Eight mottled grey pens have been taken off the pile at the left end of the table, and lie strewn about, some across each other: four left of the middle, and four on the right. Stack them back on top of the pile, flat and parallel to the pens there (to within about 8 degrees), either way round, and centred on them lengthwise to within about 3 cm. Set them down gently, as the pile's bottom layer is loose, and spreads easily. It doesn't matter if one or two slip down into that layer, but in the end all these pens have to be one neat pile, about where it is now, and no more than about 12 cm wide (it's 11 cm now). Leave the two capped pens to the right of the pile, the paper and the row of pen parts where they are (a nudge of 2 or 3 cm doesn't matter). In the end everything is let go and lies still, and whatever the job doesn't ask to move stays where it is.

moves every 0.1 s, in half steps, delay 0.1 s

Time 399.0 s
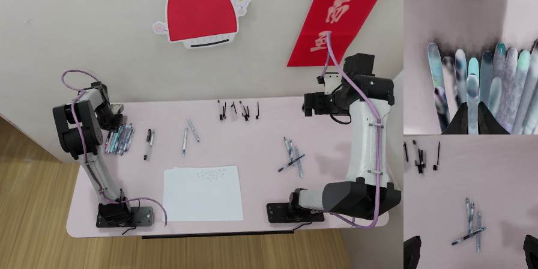C561 R593660362500590543600500501090 L402731382499600498599501488008

L500506500
L502506498
L502506498
L502506496
L502506496
L502506496
L502506496
L504506496
L504506496
L504506496
L502504496
L502504496
L502504496
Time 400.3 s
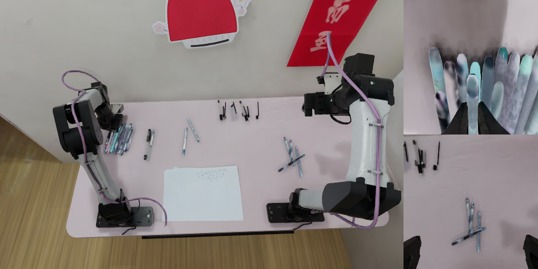C561 R593660362500590543600500501090 L401731383499600498599501488008

L502502496
L502502496
hold
hold
L502502498500500500507
L502502498500500500507
L500500500500500500505
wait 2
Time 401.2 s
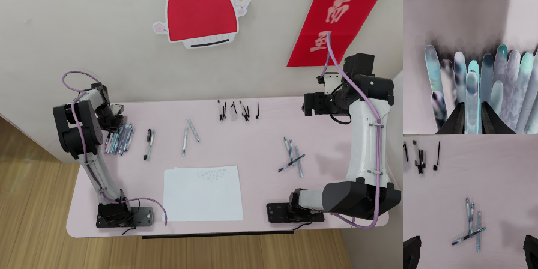C561 R593660362500590543600500501090 L402732382500600498599500488014

hold
L500474502
L500450502
L516424499
L530402498
L558406493504500502516
L580414490504498502516
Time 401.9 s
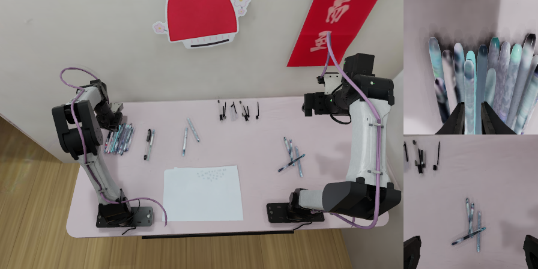C561 R593660362500590543600500501090 L403726382500600496599500488017

L589430487504498502509
L591450481
L587462477500492500500
L589466475500490500500
L565470481500490500500
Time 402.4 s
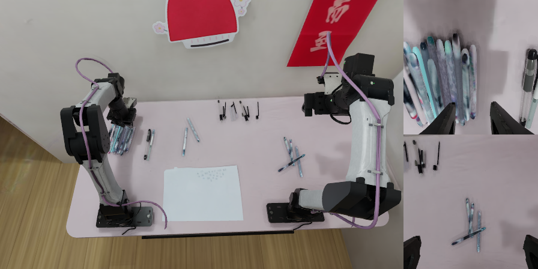C561 R593660362500590543600500501090 L421718381499600497599500485029

L567470480502490500500
L571470480502492500500
L581472478502492502500
L567472482504494502500
L567474480504492502500
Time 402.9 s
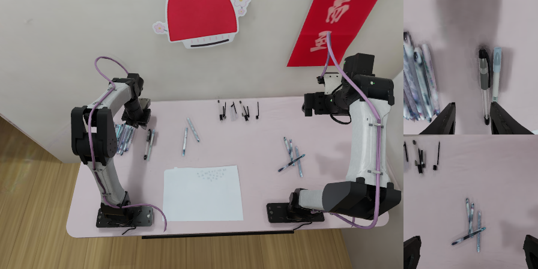C561 R593660362500590543600500501090 L436716379499600497599500486029

L567476480504490500500
L579476480504490500500
L565476483504492500500
L567480482504492500500
L569482484504492500500
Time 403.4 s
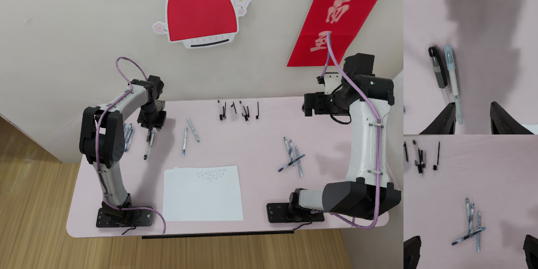C561 R593660362500590543600500501090 L450716376499600497599501486029

L579484486504492502500
L566484491504494502500
L566492495504492502500
L568504492502490502500
L568510492500490502500
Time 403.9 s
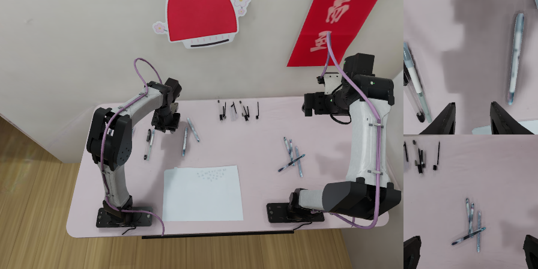C561 R593660362500590543600500501090 L464716373499600498599500487030

L570516494502492502500
L562516499504492500500
L550516503506492500500
L538518508506494500500
L529516511506494500500
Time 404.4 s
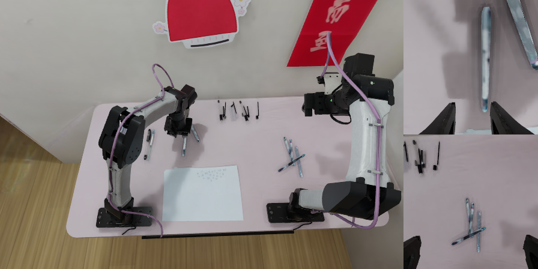C561 R593660362500590543600500501090 L475721370498600496599502488030

L523516511506494500500
L518510509506496500500
L514510507506496500500
L510512503
L508516502
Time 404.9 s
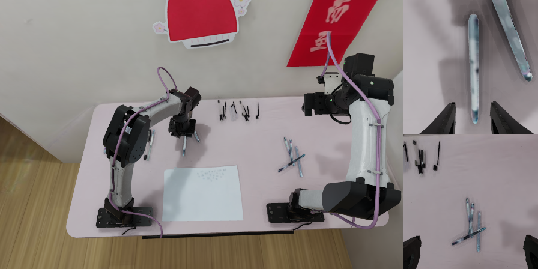C561 R593660362500590543600500501090 L478724371499600498600501490030

L504518498
L504518498
L504512498
L504508498
L504504498
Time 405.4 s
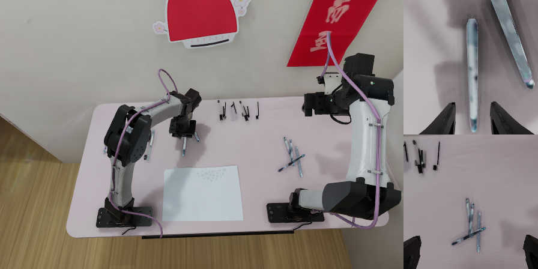C561 R593660362500590543600500501090 L479727371499600498600501491030

L504504496
L502504496
L502504496
L502504496
L502504494
L502504494
L502504496
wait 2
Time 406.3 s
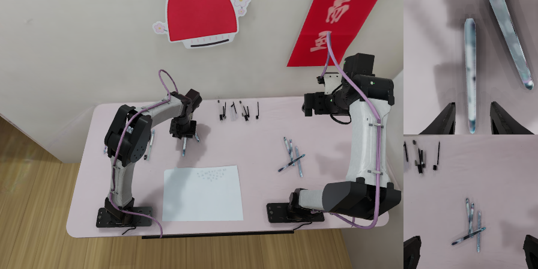C561 R593660362500590543600500501090 L479727371499600498600501491030

hold
hold
hold
hold
hold
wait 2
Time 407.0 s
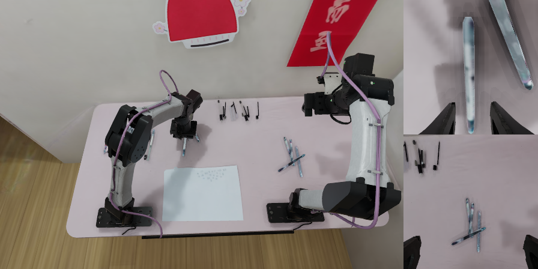C561 R593660362500590543600500501090 L479727371499600498600501491030

hold
hold
hold
L498514500
L498528500
L496534500
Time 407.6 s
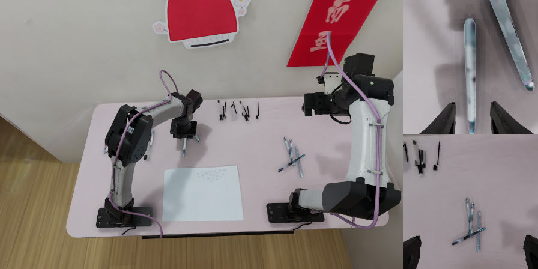C561 R593660362500590543600500501090 L479728371498600499600502491030

L498534500
L500526504
L500522506
L500520506502500498488
L500518504502500498488
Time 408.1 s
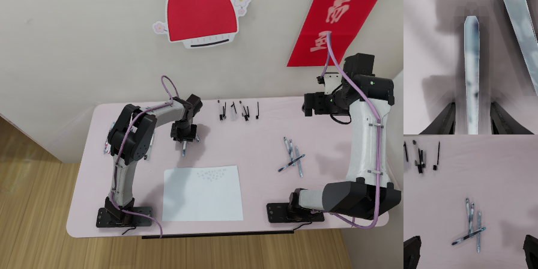C561 R593660362500590543600500501090 L479734370498600498600502491027

L498516502500500500483
L494516498500500502489
L492514496498500502495
L492514496
L492514494
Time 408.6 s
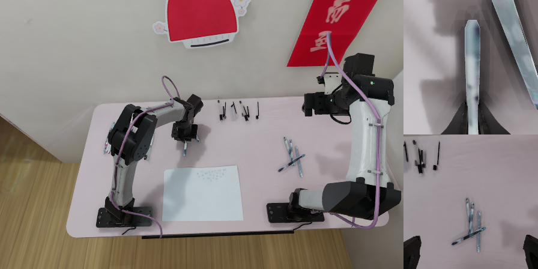C561 R593660362500590543600500501090 L480734371499600499600501491008

L492514494
L492488494
L492460494
L480432499
L468404502
L446400509
L424406510504502498500
L422424508
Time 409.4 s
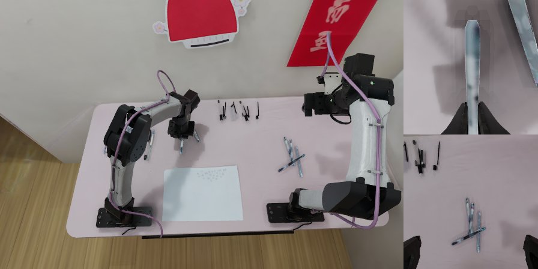C561 R593660362500590543600500501090 L475726371498600497600502492008

L416444502502506500500
L414460494500510500500
L417466492500510500500
L416464498502510500500
L416464500502510498500
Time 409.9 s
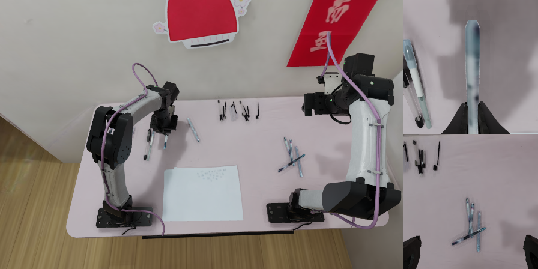C561 R593660362500590543600500501090 L459720373498600497600502493008

L422468500502510498500
L418472498502508498500
L418474498504510498500
L422474498504510498500
L420476500504510498500
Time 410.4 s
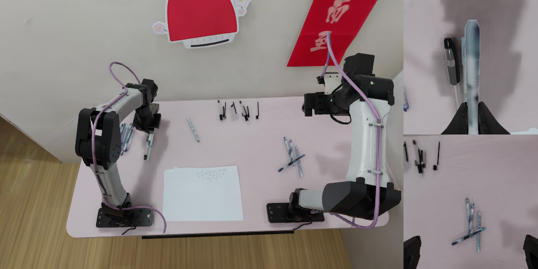C561 R593660362500590543600500501090 L442719374498600496600502493008

L418480502504510498500
L424482500504510498500
L422488502504510498500
L422494502506512498500
L428498504506512498500
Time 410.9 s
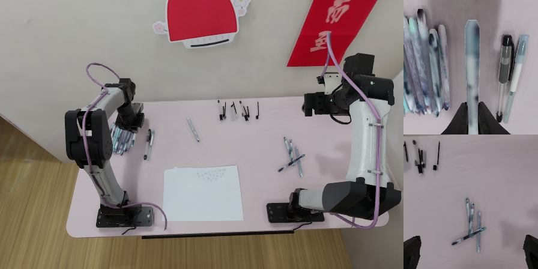C561 R593660362500590543600500501090 L426719375499600496600501492008

L434508505506510498500
L446516509506510500500
L456522508504510498500
L470530506502510498500
L478528505502508498500
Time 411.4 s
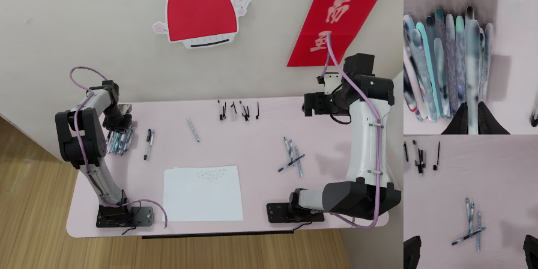C561 R593660362500590543600500501090 L414722375499600497599501490008

L486524503502506498500
L490518505504506498500
L492516504
L494516504
L494518504
